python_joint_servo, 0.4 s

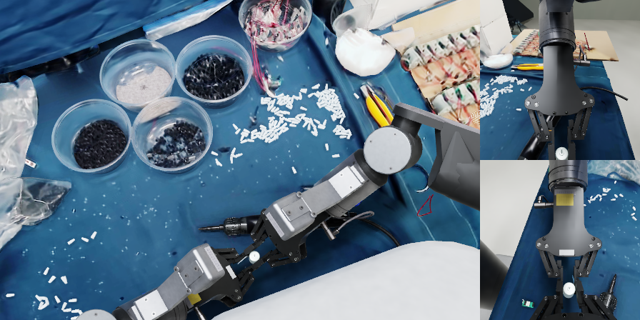R joints 1 51 -34 -119 10 17 60, 215 -24 103, -14 78 -62, 99 17 -1, 16. L joints 25 38 24 -122 -1 13 -45, 213 -11 84, 15 -86 -50, -99 -17 0, 15. Camera 109 47 850, 32 -13 -94, -38 -92 0
right.servo_j([0.021, 0.895, -0.586, -2.079, 0.172, 0.288, 1.050])
right.gripper.move(0.016)
left.servo_j([0.428, 0.671, 0.412, -2.129, -0.015, 0.234, -0.784])
left.gripper.move(0.015)

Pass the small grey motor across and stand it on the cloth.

right.servo_j([0.081, 0.946, -0.546, -2.058, 0.195, 0.244, 1.157])
right.gripper.move(0.028)
left.servo_j([0.426, 0.681, 0.398, -2.124, -0.031, 0.225, -0.794])
left.gripper.move(0.000)
